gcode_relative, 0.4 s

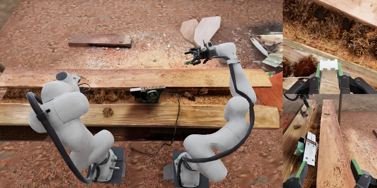R 725 -266 305, -4 93 -36, 100 5 1, 85. L 444 563 119, 14 7 -99, 45 -89 0, 29. Camera -125 41 1246, 48 1 -88, 6 -100 1

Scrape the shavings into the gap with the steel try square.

T1 G91 G1 X0.0 Y0.0 Z0.0 A0.0 B0.0 C0.0 S85.3
T2 G91 G1 X42.9 Y-9.7 Z-0.1 A0.2 B-0.2 C-11.5 S0.0
